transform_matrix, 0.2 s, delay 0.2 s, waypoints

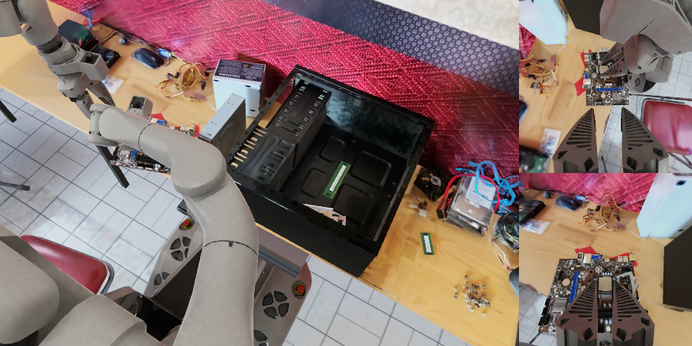R 476 309 36, 47 17 -87, 34 -94 0, 34. L 427 438 135, 7 -17 -98, -94 -34 -1, 61. Camera 51 -282 957, 45 26 -86, 50 -86 0
right matrix: 0.815 0.338 0.471 0.476 0.294 -0.941 0.167 0.309 0.500 0.002 -0.866 0.036; gripper: 0.034
left matrix: 0.334 -0.940 0.066 0.427 -0.925 -0.341 -0.166 0.438 0.179 -0.006 -0.984 0.135; gripper: 0.061

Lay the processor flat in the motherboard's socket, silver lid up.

right matrix: 0.816 0.340 0.468 0.473 0.295 -0.941 0.169 0.309 0.498 0.000 -0.867 0.028; gripper: 0.028
left matrix: 0.335 -0.940 0.062 0.427 -0.925 -0.341 -0.167 0.438 0.178 -0.002 -0.984 0.135
